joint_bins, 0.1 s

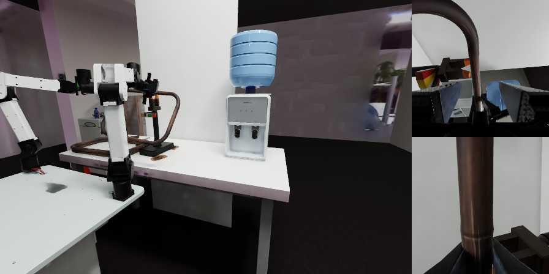R joints 29 89 92 -24 30 104, 439 -144 384, 95 -1 -30, -30 8 -95, 20. L joints -41 77 70 7 -16 97, 364 39 410, 88 -47 -2, -3 -9 100, 59. Camera -436 -820 377, 90 37 -23, 38 -92 -1

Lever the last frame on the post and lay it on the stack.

128 128 128 127 127 128 0 128 132 131 129 128 128 173
